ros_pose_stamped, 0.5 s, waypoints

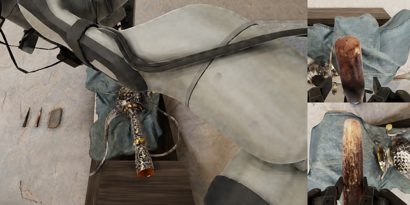R 541 -68 384, -1 -7 -100, -100 0 1, 38. L 540 7 385, -1 -53 -85, 100 -1 0, 76. Camera 165 -211 872, 39 4 -92, 1 -100 -4
right_pose: {position: {x: 0.5410, y: -0.0682, z: 0.3836}, orientation: {x: 0.708, y: -0.705, z: 0.022, w: 0.026}}
right_gripper: {position: 0.0381}
left_pose: {position: {x: 0.5396, y: 0.0072, z: 0.3847}, orientation: {x: 0.682, y: 0.677, z: -0.196, w: 0.194}}
left_gripper: {position: 0.0762}

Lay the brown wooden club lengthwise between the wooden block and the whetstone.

right_pose: {position: {x: 0.5425, y: -0.0659, z: 0.3837}, orientation: {x: 0.704, y: -0.709, z: 0.024, w: 0.025}}
right_gripper: {position: 0.0003}
left_pose: {position: {x: 0.5419, y: 0.0027, z: 0.3856}, orientation: {x: 0.680, y: 0.684, z: -0.188, w: 0.189}}
left_gripper: {position: 0.0758}
